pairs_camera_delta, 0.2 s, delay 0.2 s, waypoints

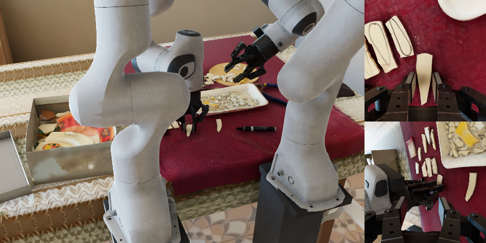R 167 -157 1373, -76 61 22, 64 64 43, 40. L 22 16 1406, 0 83 55, 100 4 -7, 22. Camera 807, 0 -84 -55

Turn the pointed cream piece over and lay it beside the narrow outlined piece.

R: position x=+0 y=-1 z=+0 rotation rx=-0.1 ry=+0.1 rz=-0.5 grip=-1 | L: position x=+0 y=-17 z=-12 rotation rx=+0.1 ry=+0.6 rz=+0.3 grip=-22
